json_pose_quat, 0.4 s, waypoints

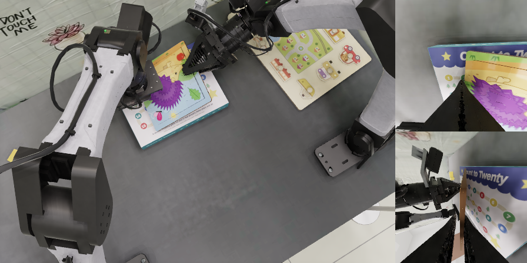R 307 -59 94, -4 93 -37, -5 -37 -93, 15. L 325 60 46, 0 4 -100, -11 -99 -4, 0. Camera 66 62 801, 17 -10 -98, -50 -86 0
{"right": {"position": [0.307, -0.059, 0.094], "rotation": [0.561, -0.827, 0.010, 0.031], "gripper": 0.015}, "left": {"position": [0.325, 0.060, 0.046], "rotation": [0.019, -0.998, 0.055, -0.001], "gripper": 0.000}}

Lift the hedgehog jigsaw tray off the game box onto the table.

{"right": {"position": [0.307, -0.060, 0.095], "rotation": [0.533, -0.845, 0.013, 0.037], "gripper": 0.010}, "left": {"position": [0.324, 0.071, 0.045], "rotation": [0.036, -0.998, 0.052, 0.005]}}
